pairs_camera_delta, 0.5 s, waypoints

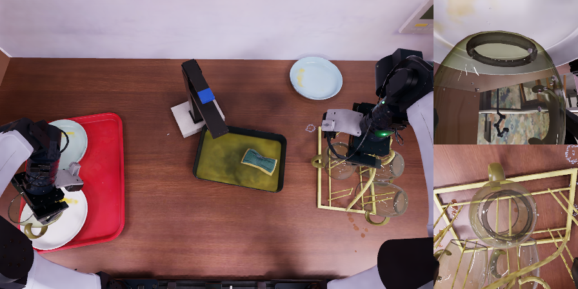R 331 -1 555, 12 36 93, 30 -90 31, 95. L -461 161 590, -48 73 48, 71 65 -28, 91. Camera 707, 0 -36 -93

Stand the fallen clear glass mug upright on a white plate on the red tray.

R: position x=+0 y=+0 z=-1 rotation rx=-0.4 ry=+0.1 rz=-0.7 grip=+1 | L: position x=-5 y=+4 z=-1 rotation rx=-2.7 ry=-2.6 rz=+2.4 grip=-41
